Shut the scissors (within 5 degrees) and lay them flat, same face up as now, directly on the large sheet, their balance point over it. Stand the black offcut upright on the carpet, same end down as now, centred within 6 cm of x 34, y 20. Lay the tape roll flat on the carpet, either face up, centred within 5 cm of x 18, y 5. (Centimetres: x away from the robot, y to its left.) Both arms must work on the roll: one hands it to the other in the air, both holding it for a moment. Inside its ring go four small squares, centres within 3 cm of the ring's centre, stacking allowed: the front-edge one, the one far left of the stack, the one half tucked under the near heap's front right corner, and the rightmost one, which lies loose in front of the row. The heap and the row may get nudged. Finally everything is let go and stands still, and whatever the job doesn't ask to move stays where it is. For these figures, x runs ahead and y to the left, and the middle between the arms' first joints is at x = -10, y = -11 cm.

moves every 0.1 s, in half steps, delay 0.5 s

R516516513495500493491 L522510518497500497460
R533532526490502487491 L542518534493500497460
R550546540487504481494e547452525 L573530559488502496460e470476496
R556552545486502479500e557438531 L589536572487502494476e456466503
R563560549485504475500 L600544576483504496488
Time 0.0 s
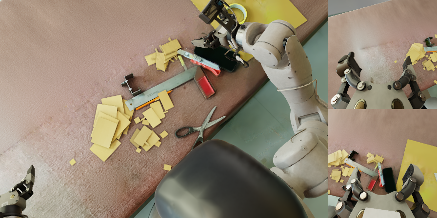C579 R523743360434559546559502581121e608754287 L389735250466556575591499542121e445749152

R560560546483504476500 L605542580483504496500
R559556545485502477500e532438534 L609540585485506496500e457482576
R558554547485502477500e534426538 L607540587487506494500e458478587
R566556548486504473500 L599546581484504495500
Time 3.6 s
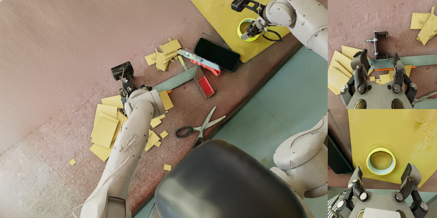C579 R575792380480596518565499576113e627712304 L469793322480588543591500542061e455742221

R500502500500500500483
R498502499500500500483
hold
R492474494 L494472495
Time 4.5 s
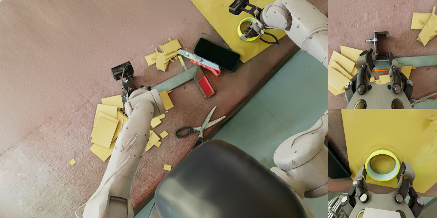C579 R574796379480597516565500576090e626714304 L469792321481589541591500542040e454742219

R404470412466502532490 L402504395500524500490
R398472410465500534490 L402502395500524500490e427474371
R401474409465500534490 L404500396500526500490e434458372
R399474408464502535490 L398500397500526503490
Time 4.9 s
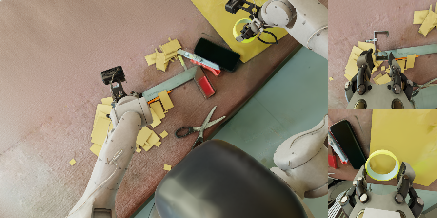C579 R565782371473596509565511575090e628708304 L461781312484588544594500533040e444741212

R402476408465502534490 L401500397500524503490
R401478407464500532490 L402502395499524502490
R399478405468500530490e482562493 L401502394499524502490
R399476405470500527490 L399502395499524502490
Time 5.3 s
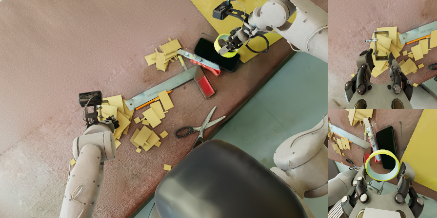C579 R546776353452587487559543568090e627710304 L443781292495588546599499513040e430739188

R399476403470500527490 L398502394499524502490
R397476404472500529490 L398502394499524502490
R397478401471500526490 L406512403499522502490
R398478400471500526490 L417520415499520502490
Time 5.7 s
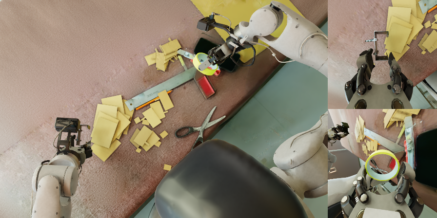C579 R526771335434568468547571553090e625717303 L425781272504588547600500492040e423729165

R398476400472500529490 L441540439499510502490
R398476400470500527490e439590461 L457552458
R398476400469498526490e430592453 L482552475
R397474401469500529490 L490546487
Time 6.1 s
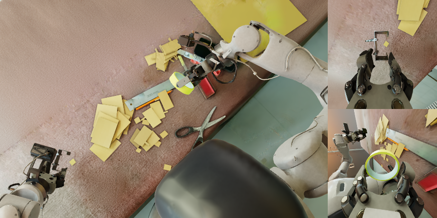C579 R506767317422547458533587537090e620730301 L407781252514588546596500472040e422718149

R397476401470500527490 L498526496498502499523
R400476401470500527490 L500510497498502499523
R408476410473500524490 L500500500500500500518
R418478421475500521490
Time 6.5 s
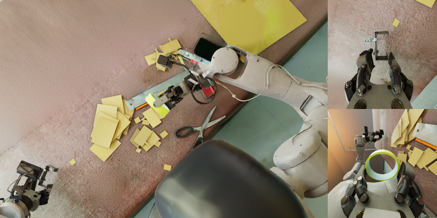C579 R483762296415520451514598516090e608748294 L395790241516588545594500466040e422715146

R440484444482500516490
R459488462488498511490e456520465
R481494485496500505490
R494494495
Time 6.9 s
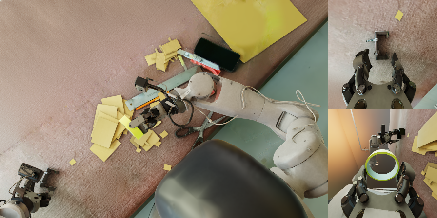C579 R464758278413495450496600497090e594760285 L395793240517588544594499465061e423717146

hold
hold
hold
L496476489
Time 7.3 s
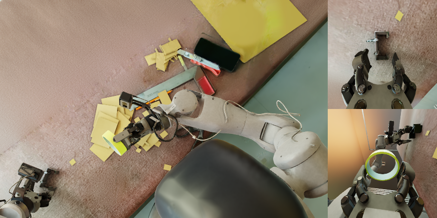C579 R455756269415484451488599488090e585765278 L395793240517588544594499466061e423717146

L491454480
L513426484511506496540
L539412496522512489540
L572420512531516481539
L594432527534518476520
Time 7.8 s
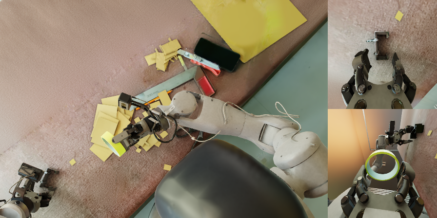C579 R455756269414484451488599488090e585766278 L396791239517588544594499465061e423715145

L607440530537522473508
L604440530539522475500
L603444535539522475500
L605446539539522475500
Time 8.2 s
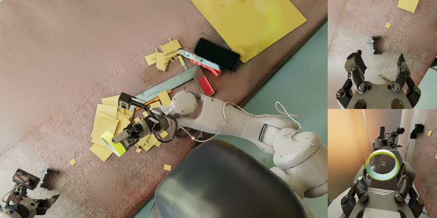C579 R455756269414484451488599488090e585766278 L401777239525581553592498460098e423707140

L605458554537520473500
L605470564536520475500
L591482569530516478500
L574490565527514483500e501574550
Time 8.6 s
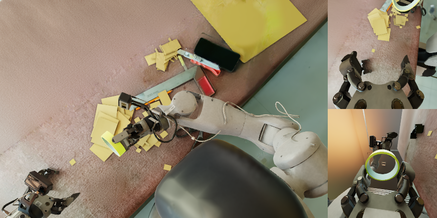C579 R455756269414484451488599488090e585766278 L421764246547558567584496445111e425704137

L548496549517508488500e497544542
L532500534511506493500
L513500519505502497500
L505500507
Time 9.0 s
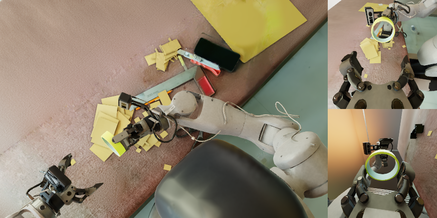C579 R455756269414484451488599488090e585766278 L442756257564531570574498433111e425714140

hold
hold
L515502523
L531506541
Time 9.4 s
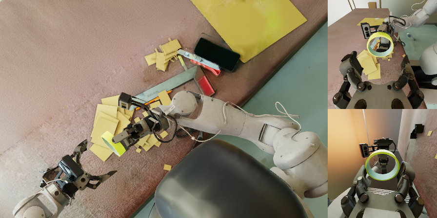C579 R455756269414484451488599488090e585766278 L452755265570517569570501428111e426725147

L538504541
L532502534e490504528
L518500519500500500461e486490517
L508500506500502500461
L500498500500500500472
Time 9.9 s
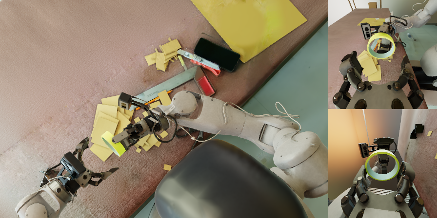C579 R455756269414484451488599488090e585766278 L454756269570518569571500429111e425726150

L499500502500500500482
L499500502500500500483e490482502
L499500502500500500483e487480503
hold
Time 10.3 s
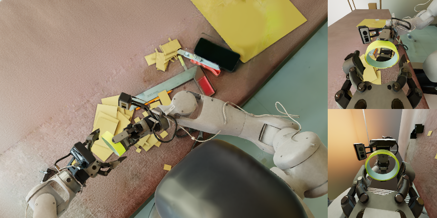C579 R455756269414484451488599488090e585766278 L458757273570517569570500429095e425728154

hold
hold
hold
R501500498500498500521
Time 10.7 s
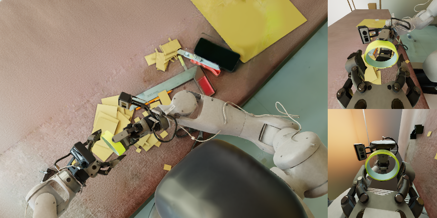C579 R455756270414484452488599488089e585766278 L458756273570518569570500429090e424726154

R501500498500498500521
R499500502500500500517
R499500504
R518506525 L482498478e491470485
R537510543 L464498455e491456470
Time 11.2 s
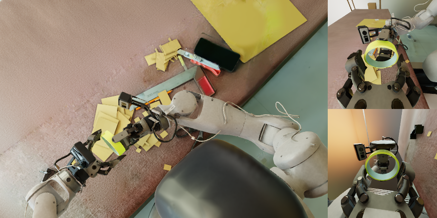C579 R455756269414484451488599488092e585766278 L458757274570518569570500429090e423725154

R561524549516494500512 L465518448478496521490
R574532542531484497512 L481534451458494536490
R574536529552474496508 L501534452450496542490
R570536518567466497500 L507544454448496545490
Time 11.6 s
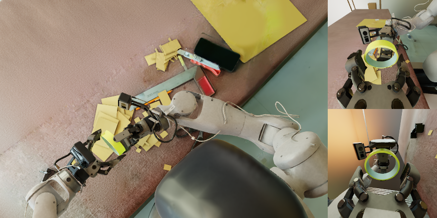C579 R456755270415483450487598488109e586765279 L457756272571516569570500428090e422722153

R568534509569462497500 L514544454449496544490
R569532504569462497500 L512542456449496544490
R570532503571462498500 L512542456449496544490
R570532503571462498500 L517540460449498544490
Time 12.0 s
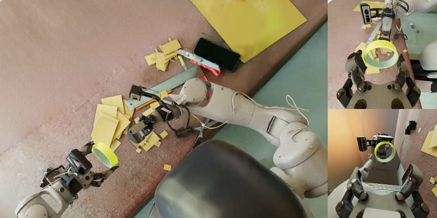C579 R470761276421495439489599506120e592760286 L451763262560548564574497432090e421713148

R570532503569462497500 L517542463449498544490
R571532501569462497500e526442547 L518544465450498542490
R571532501569462497500e528436545 L515542476460500534490
R574534504571460495500 L512542482467500528490
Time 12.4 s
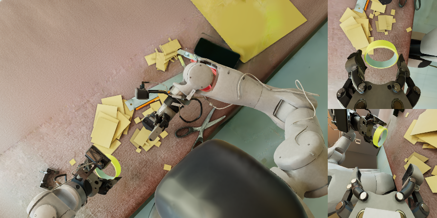C579 R482768277438526426484588544120e595753297 L451772254539581544578497437090e419709150

R573532502571460495500 L506552487483500515490
R570530500569460497500 L500562490495502506490
R564524498561464498500e519456521 L499556492e497492507
R558522495552468499500e516456521 L503548493e494484513
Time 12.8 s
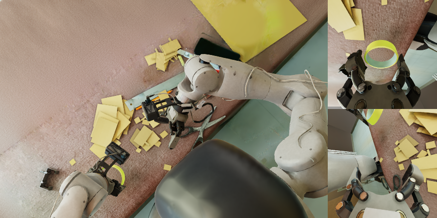C579 R498776277461567437467553578120e599743305 L453782245506600507581499442090e416716167

R543516501538478497500 L498522499499502502517
R530510498523486498500 L498506499499502502517
R513504500511494499500 L500498503500502500514
R506502499e498486509 Le496488505
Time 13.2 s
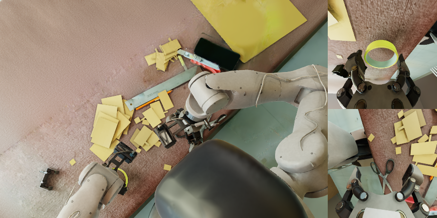C579 R510782277475590464448519583120e602737309 L454792243500600501582500443090e416717175

Re498486509 Le496488505
hold
hold
hold
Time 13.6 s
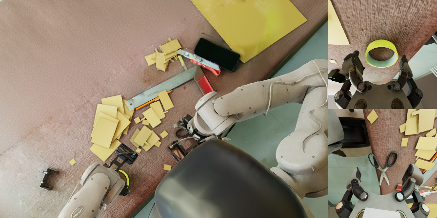C579 R517785277479596483437500577120e604732311 L454796242500600500582500442104e415715176

hold
hold
hold
hold
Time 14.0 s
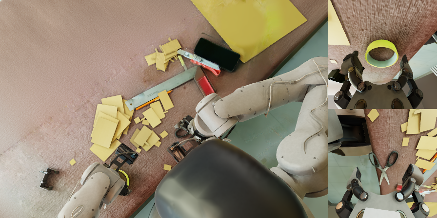C579 R517785277480597484436500577120e604730312 L454796242500600500581500442106e415714177

R500522500 L500476500
R500542503 L500452500
R504558501 L470442515502506501460
R506562499e503500500 L440446526502512501460e488446498
R505552497e500496503 L406472540502516501460e490448502
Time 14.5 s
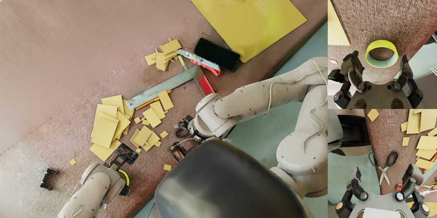C579 R517785277480597484436500577120e604731312 L454796243500600500581500442106e415713177

R506538502 L387494547503520503460
R502516501500498500475 L384514545500516503468
R498502496498498499475 L387520545500516503481
R493494492500500500460 L403524540499514502494
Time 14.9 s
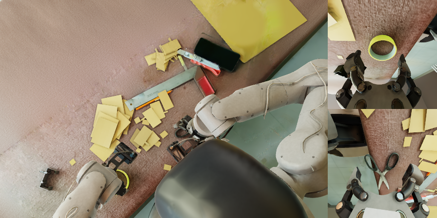C579 R517793278479596484436499577120e605732311 L451788244501600499579499438085e414710177

R489492491500500500472 L415524534499510502500
R489494491500498500460e483494512 L444518524500506500500
R491496492500498500466e483490515 L463514514500504500500e501492518
R495500496500500500475 L484506507e500488510
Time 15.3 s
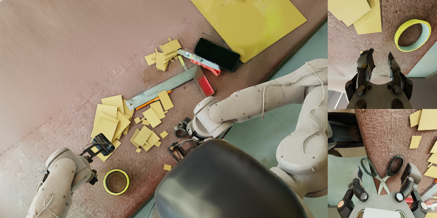C579 R517799278480596483436500577105e605731311 L431787253501600500569499427034e413704179

R498500499500500500475 L492500501
R498500499500500500475
hold
hold
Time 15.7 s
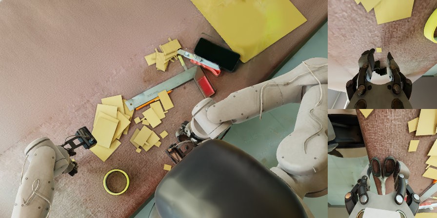C579 R516797277480597483436500577066e603731312 L416792259501600500563499422031e413705184

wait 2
L497506500
L497510500
L498514499
L500514500
L500514500
L500514500
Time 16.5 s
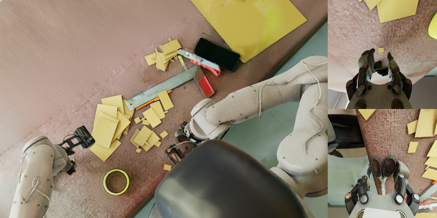C579 R515797276480596483436500577066e602731313 L415792260500600500563500422031e413704185

L500514497
L500510497e499490504
L500508500e499488504
L497506500
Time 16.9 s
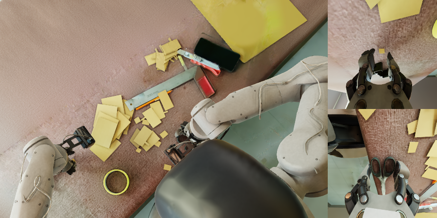C579 R515797276480596483436500577066e602731313 L415794260500600500563500422031e414705186

L500510500
L500512500
L500512500
L500500500
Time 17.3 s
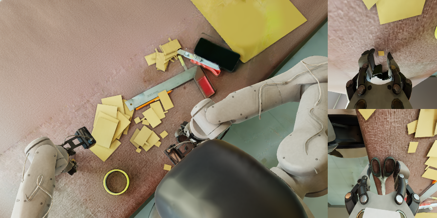C579 R515797276480596483436500577066e602731313 L415796259500600500562499422031e414705186

L500500500
hold
hold
L500502500500500500478
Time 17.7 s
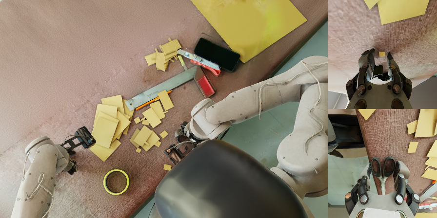C579 R515797276480596483436500577066e602731313 L415797260500600500562500422030e414705187

L500504500500500500478
L501504498500500500486
L500504500500500500495
L500502500500500500495
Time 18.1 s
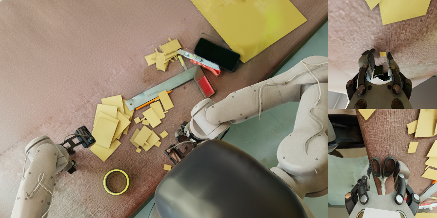C579 R515797276480596483436500577066e602731313 L415797260500600500562500422030e414705187

L501502498500500500495
hold
hold
hold
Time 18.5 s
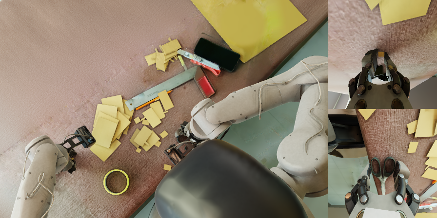C579 R515797276480596483436500577066e602730313 L415797260500600500562500422014e414704187

hold
R502470501 L511476493
R502440501 L522450489
R508422538503508503490 L556442476503492500490
R521422573503516503490 L587450462503484500490
R536454614504526501490e575422494 L614472448500480500504
R545482635504532501490e580424480 L621486446500478500500
R555498645503536500490 L621496443500480497490
R556500643501536498490 L615498444500480497490
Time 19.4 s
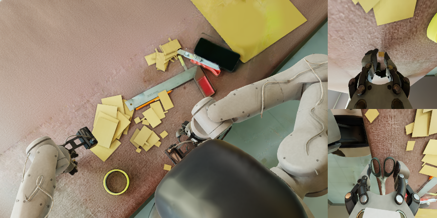C579 R516790276481597482437501577066e603728314 L418792258500600499564500423014e413703185

R555500642501536498490 L581520460498486499504
R552498640503536500490 L553542473498494499500
R553496638503536500490 L523546488500498500490e502508517
R553496638500534500490 L511540493e500500516
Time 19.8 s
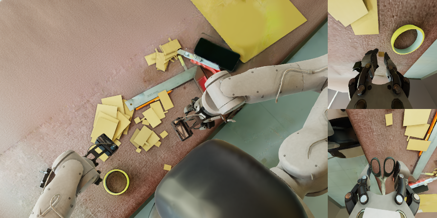C579 R523783297477596487451500587066e614716312 L440787249499600501576501435014e412701179

R553496638500534500490 L497520500500500500514
R550496638502534501490 L497506500500500500510
R548496634502534501490 L500500503500500500508
R547496633502534501490
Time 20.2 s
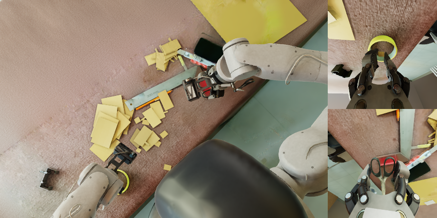C579 R533783324475597493473500596066e623708308 L454792242500600500582500442014e413704179

R547496633502534501490 L502472501
R545496635502532501490 L503444503e496462499
R536510611500528500490e456536523 L527446514503524500509e498462524
R526524588499524502490e454538522 L546464519503548503509
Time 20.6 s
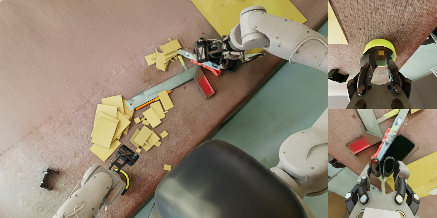C579 R544783350474597499496500600066e623707308 L454796242500600500582500442023e413704181

R513550551497512503490 L569484520502562501506
R509560533 L576492523502566501500
R503556515 L582500523500568500500
R504548508 L581504524502568501500e530488594
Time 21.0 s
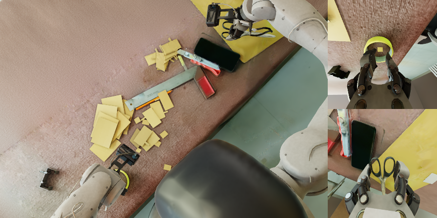C579 R554783376475597505518499598066e617711312 L456789242501600500580499440025e413701182

R500526503500500500521 L587512526502568501500e542490601
R500510500500500500521 L591516527500568503500
R498500499500500500518 L587520526500560500500
L579522523500554500500
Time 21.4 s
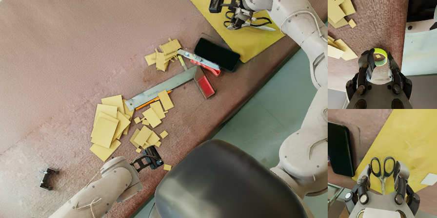C579 R557793388475597507526500597066e610717315 L472786246501600500542499409032e416698198

R503470497 L556518517500536500500
R505440494 L540512511500524500500
R507406498 L515506507502510501500
R510392498 L506502502
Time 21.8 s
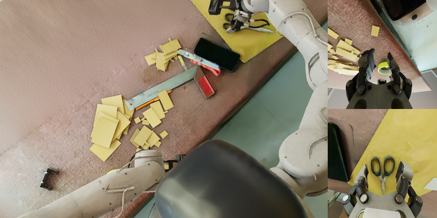C579 R557796388475597507526500597085e608718315 L489789251500600500496500400032e424699215

R506412499 Le503486505
R504438501 Le503486505
R503472500
R502486504
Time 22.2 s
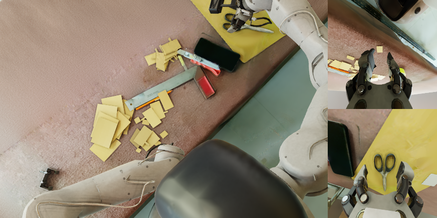C579 R558789386476597506526501597085e610716315 L497792254500600500477500403032e430701223

R502496501
hold
hold
hold
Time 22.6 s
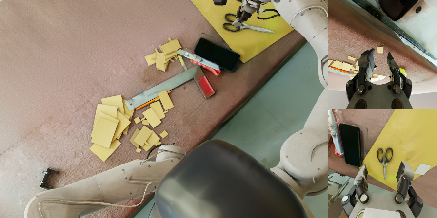C579 R559775386475597506526500597085e614712314 L497792254500600501477500403032e431699224

hold
hold
hold
hold
L500504503
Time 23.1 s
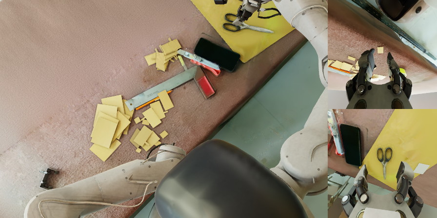C579 R559774386475597507526500597085e614712314 L498792254500600500477500403032e431700224

L499508504
L499512507
L498510506
L499512504
L497512503
L499514502
L499508502
L499508502
L499510502
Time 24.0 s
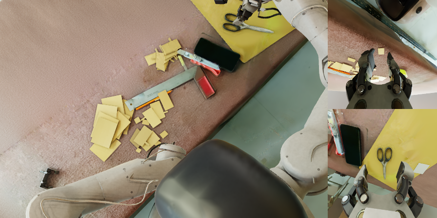C579 R559774386475597507526500597085e614711314 L498794255500600501477500403032e432700225

L499512502
L499510502
L499510502
L500500500
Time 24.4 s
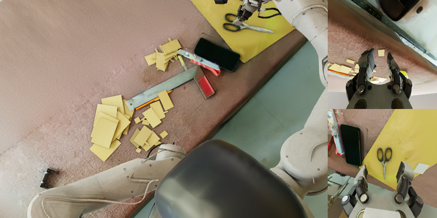C579 R559774386475597507526500597085e614711314 L497795255500600500477500403032e432702225

L500500500
hold
hold
L499502502500500500477
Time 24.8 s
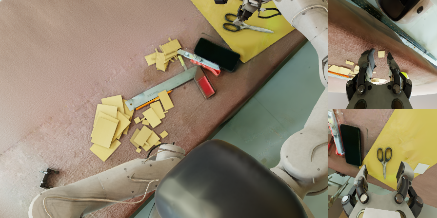C579 R559774386475597507526500597085e614711314 L498797255500600501477501403032e432702225

L499504502500500500477
L500504500500500500485
L500502500500500500494
L500502500500500500494
L500502500500500500494
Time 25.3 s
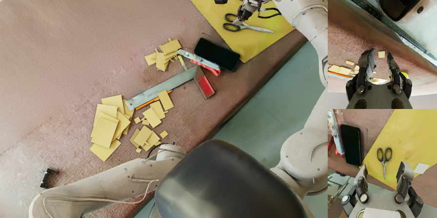C579 R559774386475597507526500597085e614711314 L498797255500600501477501403028e432703225

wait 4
L487476497
L477450494
L434442486503488500490
L401452476503476500490
L376472466500466500490
L371488462500464500490
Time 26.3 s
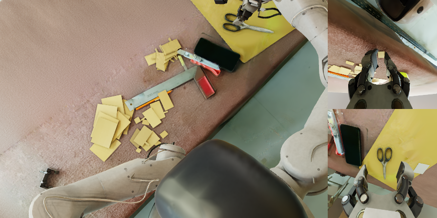C579 R559774386475597507526500597085e614711314 L497797254500600500477500403015e431702224

L371496462502464501490e450502364
L375496463502464501490e466506367
L411518474500472500490
L441538483500482500490
